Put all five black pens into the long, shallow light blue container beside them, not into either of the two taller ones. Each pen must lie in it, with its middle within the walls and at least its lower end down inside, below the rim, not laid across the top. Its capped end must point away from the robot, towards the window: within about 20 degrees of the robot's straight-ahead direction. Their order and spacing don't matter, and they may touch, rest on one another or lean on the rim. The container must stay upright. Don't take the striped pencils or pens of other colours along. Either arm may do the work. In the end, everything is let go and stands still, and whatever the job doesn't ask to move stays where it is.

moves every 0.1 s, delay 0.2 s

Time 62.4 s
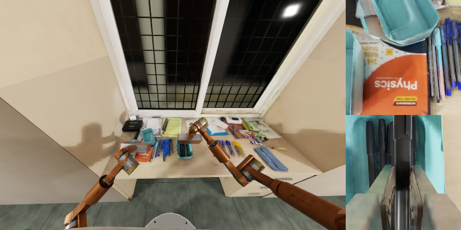C539 R530664363500594534600500500008e591635295 L449649351502574567600502495084e403649257 E500538

R500506500
R500512500
R501515500
R501515500
R501509500
R501509500e497505491
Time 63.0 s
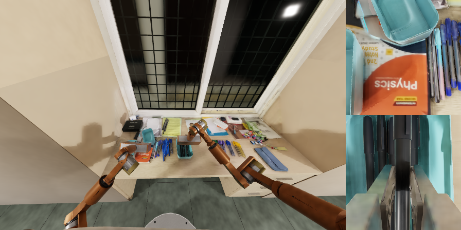C539 R529668363500594534600500501008e592636294 L449649351502574567600502495084e403649257 E500538

R500512500e497505489
R500515499
R500515500
R501510500
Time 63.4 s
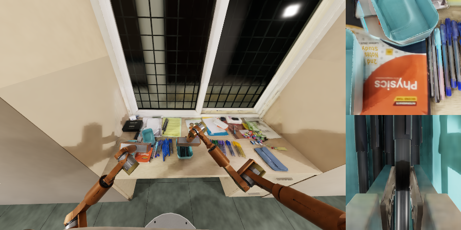C539 R530673363500594534600500500008e591638291 L449649351502574567600502495084e403649257 E500538

R501507500
R500508500
R500505500500500500508
R501502500500500500508
